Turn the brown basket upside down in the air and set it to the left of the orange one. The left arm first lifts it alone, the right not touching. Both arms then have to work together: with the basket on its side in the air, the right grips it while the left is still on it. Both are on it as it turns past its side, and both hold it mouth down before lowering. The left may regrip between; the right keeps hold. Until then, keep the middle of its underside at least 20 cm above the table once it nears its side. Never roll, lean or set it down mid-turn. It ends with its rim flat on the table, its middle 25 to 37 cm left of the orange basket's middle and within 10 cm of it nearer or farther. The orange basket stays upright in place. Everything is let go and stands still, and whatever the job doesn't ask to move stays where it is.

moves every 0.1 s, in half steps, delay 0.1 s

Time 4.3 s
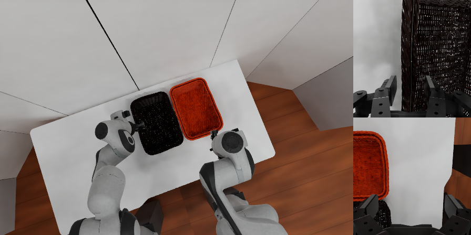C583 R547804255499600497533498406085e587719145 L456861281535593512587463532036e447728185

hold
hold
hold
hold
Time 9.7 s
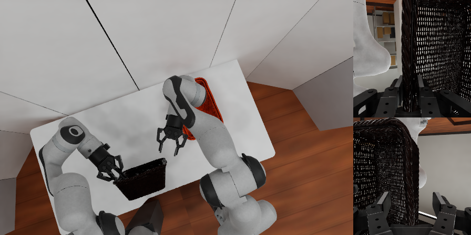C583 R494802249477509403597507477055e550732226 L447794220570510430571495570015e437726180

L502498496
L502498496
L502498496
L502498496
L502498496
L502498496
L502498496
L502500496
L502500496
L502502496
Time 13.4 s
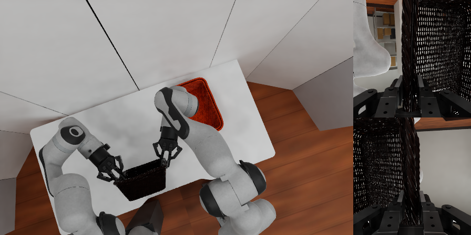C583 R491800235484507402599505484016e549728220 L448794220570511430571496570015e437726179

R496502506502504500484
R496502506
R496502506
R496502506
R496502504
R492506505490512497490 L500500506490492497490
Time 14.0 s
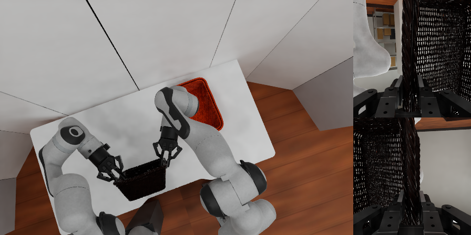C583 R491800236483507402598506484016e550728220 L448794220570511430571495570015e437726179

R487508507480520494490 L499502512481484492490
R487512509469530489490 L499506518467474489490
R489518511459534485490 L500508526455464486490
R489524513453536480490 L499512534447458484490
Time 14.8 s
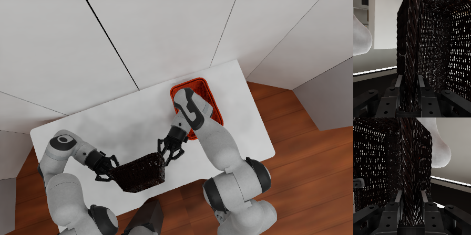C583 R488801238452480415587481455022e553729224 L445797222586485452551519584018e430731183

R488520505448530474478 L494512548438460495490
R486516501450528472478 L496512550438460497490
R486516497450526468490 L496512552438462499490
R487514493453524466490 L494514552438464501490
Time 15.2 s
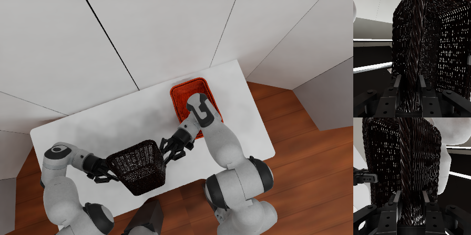C583 R487804241434468432574456449024e555729225 L444798225592473472538543582020e427733183

R489508489453522464490 L494516552438466503490
R489502487455520462490 L494518550437470507490
R489498487455518460490 L494516550435472507490
R487494485455516460490 L496510548435474509490
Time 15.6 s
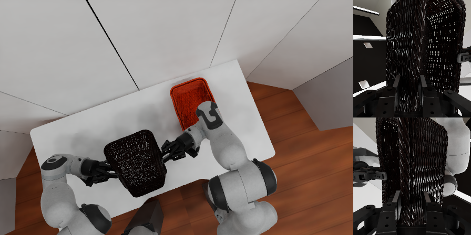C583 R486805243421465449558431457026e558726222 L441800228595469492528567568022e426732182

R487490487455514460490 L496506546433478509490
R487488487455510460490 L499504542433482511490
R487484487455508462490 L501504542433484511490
R487480487457504466490 L501508542433488511490
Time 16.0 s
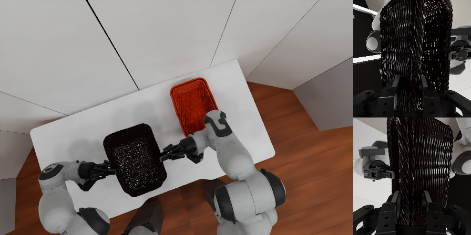C583 R485806244411472465539412474029e562721213 L439800231595470508523586545023e427730178

R487474489456502468490 L501512542435490511490
R485472489462500475490 L501514538441494507490
R481470488466498479490 L499516536445496506490
R481472486479496488490 L502518530461496505490
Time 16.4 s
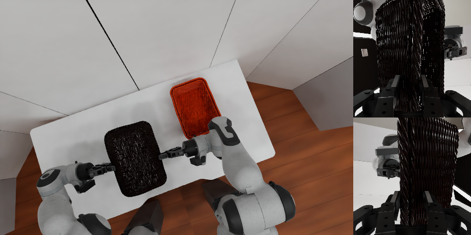C583 R485805245406479475523403496030e566716205 L438799234595474518522595521024e428727175

R481478484492494495490 L504518526473496506490
R483480485500494500490 L506518523483498507490
R483484487504492502490 L506520523485498507490
R481484486506492502490 L506518523487498507490
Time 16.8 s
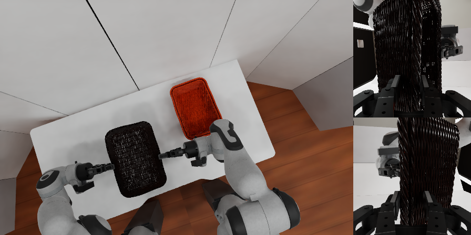C583 R485804245405480477520402503030e568715202 L438799235595475519523596514025e429726174

R481482486506492502490 L506518523489498507490
R481482486508492505490 L506518521489498507490
R483482487508492505490 L509514517492498505490
R483482485508492505490 L509512515496498506490
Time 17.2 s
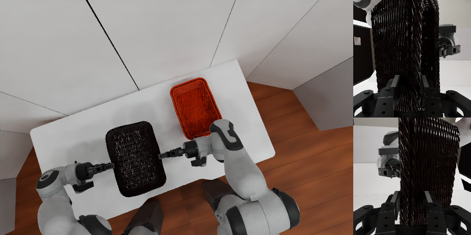C583 R485804245405480477520402503029e568715202 L437800236595477521522597511025e429726174

R483482485508492505490 L511512515
R483482485508492505490 L511512515
R483482483508492505490 L511512513
R483482483508492505490 L511514513
R483482483508492505490 L511514513
R479510490504500498490 L510542523498508504490
R476536496503508492490 L511570535498518504490
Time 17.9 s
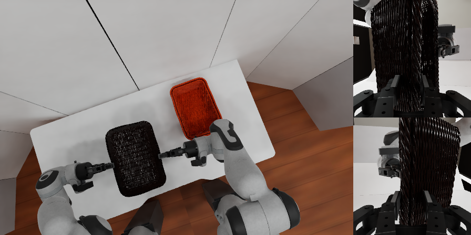C583 R485804246404481477519402503029e568715202 L437800236595477521521597511025e429727176

R472562502503516488490 L504600554495526508490
R468582503503520486490 L498624570495534510490
R464598503505522484490 L494644580495540512490
R458610501505522484490 L489656581495542516490
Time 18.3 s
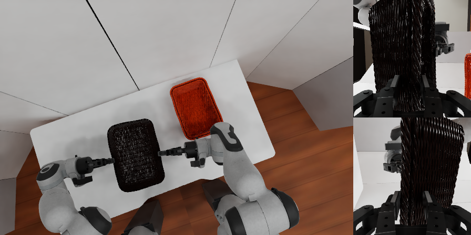C583 R484813249401489491511401501029e566715203 L435810244597482515517598506027e426735184

R454622498505518484490 L490664577497542518490e476654624
R450628498503514484490 L488664571496540520490e483658613
R450628498503510486490 L491660559498536520490
R450626498505508486490 L492654550498532520490
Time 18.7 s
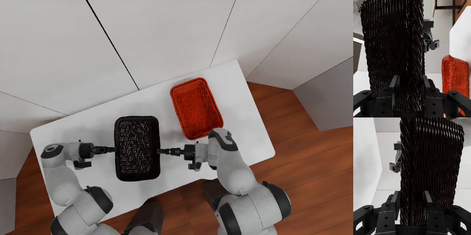C583 R483830252400499506501400501029e561718208 L433831255600491502509600501028e422751197

R450622496505502488490 L493642538500528520490
R448618496505498490490 L492632529500522520490
R450608494505492492490 L494618520501516518490
R452602492502490494490 L497614514500512520490e513578535
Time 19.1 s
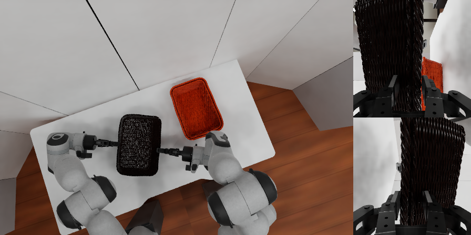C583 R481845253401507512493400502029e554724216 L431847260600500494500600499029e422765205

R455588490502490494490 L499606508502510520490e520564532
R457576488505490492490 L502600506504510520490
R459558489504490494490 L505584506507508517490
R461542489504490496472 L508572505509508513490
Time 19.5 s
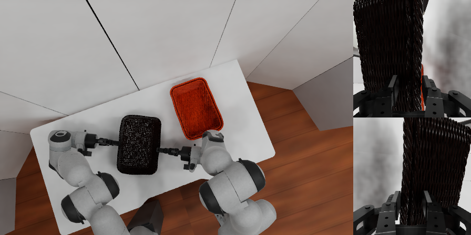C583 R481858253402515512486401504027e548730223 L430858261599510492490599497030e423770207

R459522489506490500473 L508554501509506507490
R459512489506490502473 L510544499510506503490
R457502487505490506476 L510538497508506501490
R457498488507490509481 L512536497508506501490
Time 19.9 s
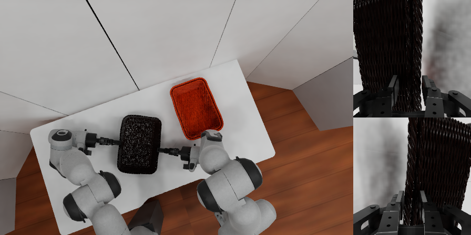C583 R481861253402519512482402504019e547731224 L430860261599513492487599497029e424770208

R457496488507490509481 L512536497508506499490
R457496488505490510481 L512536497508506499490
R457496488505490510490 L512536497508506499490
R457496488505490510490 L512536497508506499490
R459508489506490504490 L512548497508506505490
R459520489506490500490 L512560497507506509490
R459526489504490496490 L512564497509506511490
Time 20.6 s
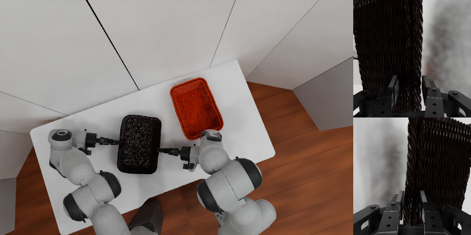C583 R481862253403520512480402504019e547731223 L429861262599515492485599497030e425770208

R457526487504490496490 L513564493509508513490
R457518487504490500490 L513558491507506511490
R455510484504490504490 L513550489505506506490
R457502485504490506525 L511538489506506504514e523522516
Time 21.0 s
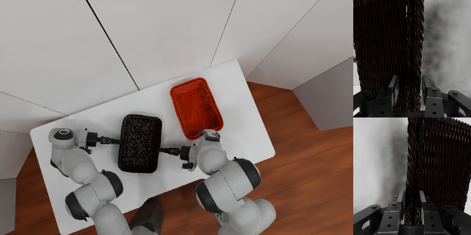C583 R482866254404526512474404504017e546731223 L429865263597521492479598498029e427771209

R461496485503490508525 L507532489508506503513e521522516
R463494485503490508540 L507528491508506501529
R469494489503492508532 L507526493508504499528
R480496494502494506520 L503520492506500495515
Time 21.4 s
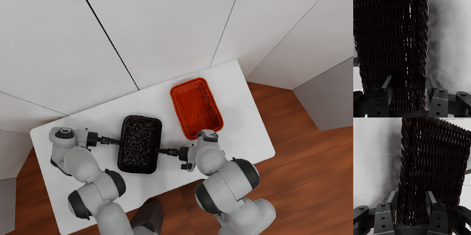C583 R479865252404526510474403503049e545731223 L430865262596524489476597499054e429770210

R490500497502496506509 L495528494506498496500
R508502497 L474530496508496499500
R525502494502498504500 L458530499508496499500
R539494493 L444522499508496499500e478544502
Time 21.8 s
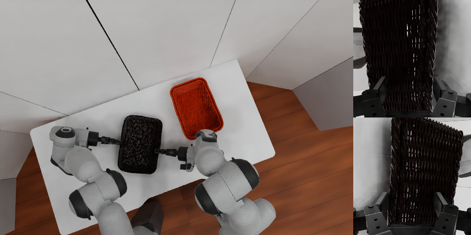C583 R479865252404526509474403503058e545731222 L430865262596525488475597499058e429770210

R555486492 L432514501508496499500e470548502
R559466489500498494500 L436492501506498495500
R557446487499496484500 L450470498507500491500
R543420483498494474500 L466446497505502488500
